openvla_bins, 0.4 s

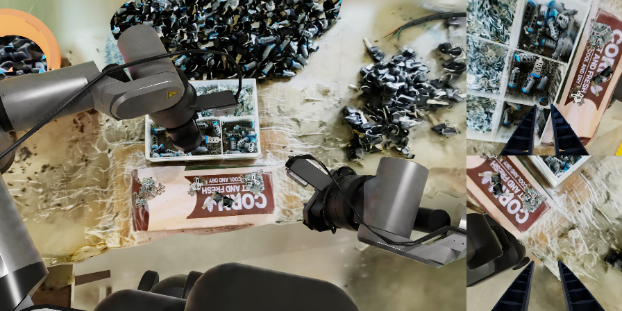R 160 85 847, -22 5 98, 59 -79 17, 34. L -93 -32 898, 14 33 93, 35 86 -36, 19. Camera 942, 0 -21 -98

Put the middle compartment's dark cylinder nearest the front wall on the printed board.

128 128 128 128 128 128 86 127 129 132 119 134 148 48
